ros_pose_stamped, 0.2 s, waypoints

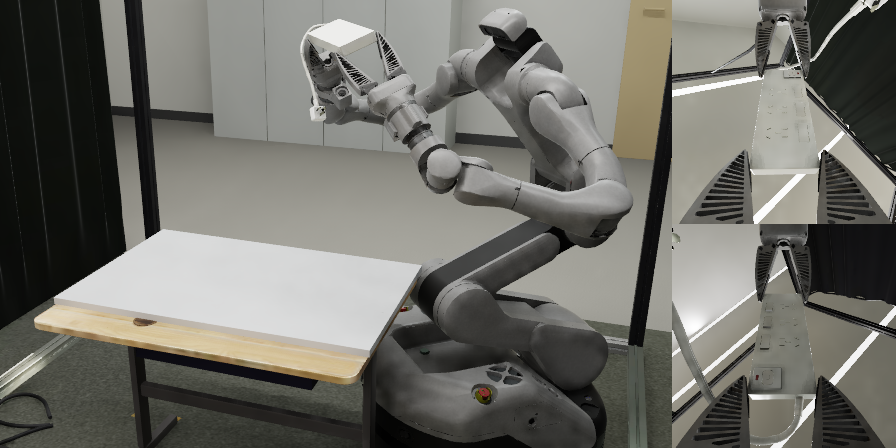R 435 -97 610, 26 71 66, -93 0 37, 89. L 433 100 606, 27 -70 67, 93 1 -36, 91. Camera 1063 1685 826, -32 -88 -34, -94 34 0
right_pose: {position: {x: 0.4346, y: -0.0971, z: 0.6098}, orientation: {x: -0.143, y: 0.386, z: 0.694, w: 0.590}}
right_gripper: {position: 0.0895}
left_pose: {position: {x: 0.4330, y: 0.1001, z: 0.6057}, orientation: {x: 0.138, y: 0.384, z: -0.690, w: 0.598}}
left_gripper: {position: 0.0910}

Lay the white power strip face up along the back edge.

right_pose: {position: {x: 0.4663, y: -0.0980, z: 0.5698}, orientation: {x: -0.076, y: 0.442, z: 0.704, w: 0.551}}
right_gripper: {position: 0.0492}
left_pose: {position: {x: 0.4646, y: 0.0992, z: 0.5657}, orientation: {x: 0.072, y: 0.439, z: -0.699, w: 0.559}}
left_gripper: {position: 0.0510}
